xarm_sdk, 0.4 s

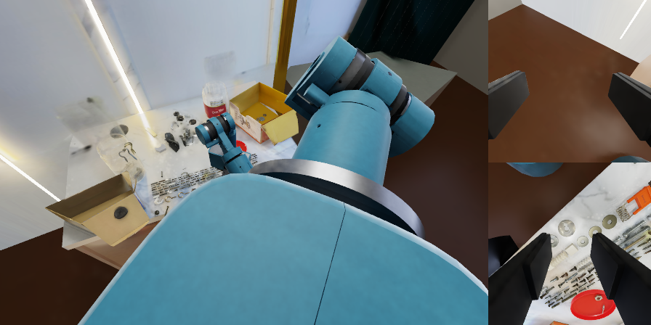R 291 -468 70, 1 0 -100, 99 12 1, 35. L 527 426 45, 74 2 -67, 0 -100 -3, 72. Base. Head -63 54. Camera 27 -56 841, 26 -52 -81, -89 -45 0
right.set_servo_cartesian([291.2, -467.5, 70.2, 179.2, 0.1, 97.0])
right.set_gripper_position(413)
left.set_servo_cartesian([527.3, 426.2, 44.6, -177.8, -48.1, -1.7])
left.set_gripper_position(850)
base.move(0.0, 0.0, 0.0)
head.move(-63.0, 54.3)

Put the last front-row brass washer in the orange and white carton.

right.set_servo_cartesian([286.1, -463.0, 48.0, 180.4, -0.4, 96.3])
left.set_servo_cartesian([527.3, 426.4, 44.4, -177.8, -48.1, -1.7])
head.move(-62.9, 54.3)
